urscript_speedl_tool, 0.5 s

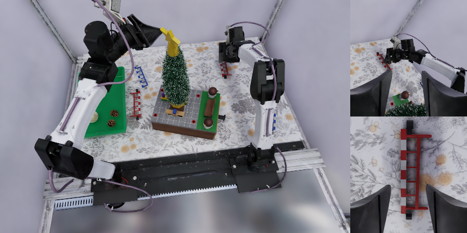R 262 820 768, -4 77 63, 100 2 5, 56. L -78 439 546, 65 -7 75, 59 -57 -57, 47. Camera 881, -2 89 46, 100 2 0

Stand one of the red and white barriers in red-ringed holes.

speedl(in_tool([-0.001, 0.001, -0.003, -0.01, 0.00, 0.00]), a=5) # right
rq_move(88) # right
speedl(in_tool([-0.199, -0.149, 0.019, 0.16, -0.28, -0.29]), a=5) # left
rq_move(114) # left
